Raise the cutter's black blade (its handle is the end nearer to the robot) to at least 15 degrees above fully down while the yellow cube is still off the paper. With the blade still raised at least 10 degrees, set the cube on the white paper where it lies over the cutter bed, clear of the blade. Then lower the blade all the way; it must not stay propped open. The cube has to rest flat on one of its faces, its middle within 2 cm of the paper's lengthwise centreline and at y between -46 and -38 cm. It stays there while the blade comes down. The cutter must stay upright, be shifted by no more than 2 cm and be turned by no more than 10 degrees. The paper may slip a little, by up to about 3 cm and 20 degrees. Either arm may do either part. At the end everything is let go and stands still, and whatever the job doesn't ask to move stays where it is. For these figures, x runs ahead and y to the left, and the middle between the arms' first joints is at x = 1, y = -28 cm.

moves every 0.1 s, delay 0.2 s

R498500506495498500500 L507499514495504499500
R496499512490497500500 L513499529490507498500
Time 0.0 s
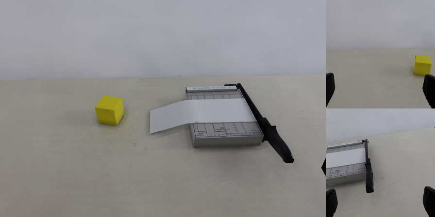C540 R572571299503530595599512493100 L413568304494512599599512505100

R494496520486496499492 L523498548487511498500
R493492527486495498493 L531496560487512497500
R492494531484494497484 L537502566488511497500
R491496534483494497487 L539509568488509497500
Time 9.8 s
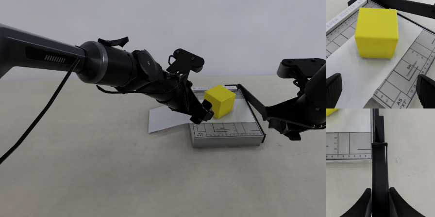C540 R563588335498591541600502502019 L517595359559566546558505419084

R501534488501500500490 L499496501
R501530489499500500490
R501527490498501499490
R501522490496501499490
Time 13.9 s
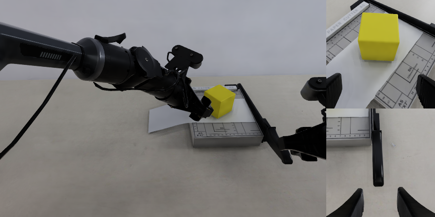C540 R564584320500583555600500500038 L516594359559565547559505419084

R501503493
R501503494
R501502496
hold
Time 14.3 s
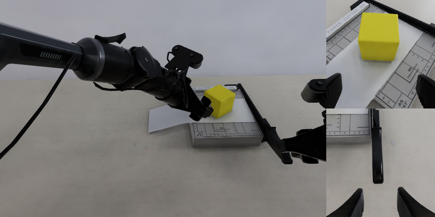C540 R564585319500584554600499500038 L516594359559565547559505419084

hold
hold
hold
hold
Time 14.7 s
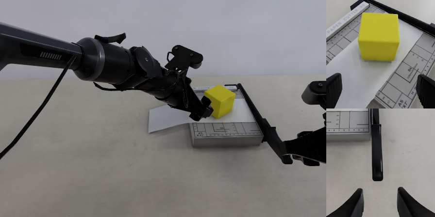C540 R564585318501584554600499500038 L516594359559565547559505419084

hold
hold
hold
hold
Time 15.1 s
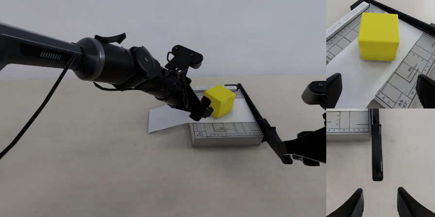C540 R564585318501584554600499500038 L516594359559565547559505419084

hold
hold
hold
hold
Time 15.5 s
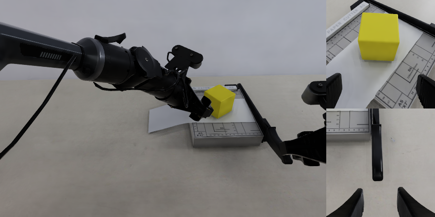C540 R564585318501584554600499500038 L516594359559565547559505419084

hold
hold
hold
hold
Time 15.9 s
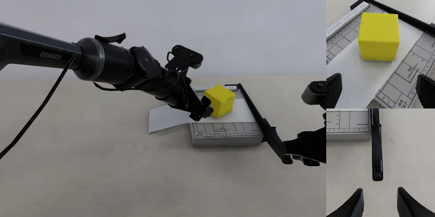C540 R564585318501584554600499500038 L516594359559565547559505419084

done
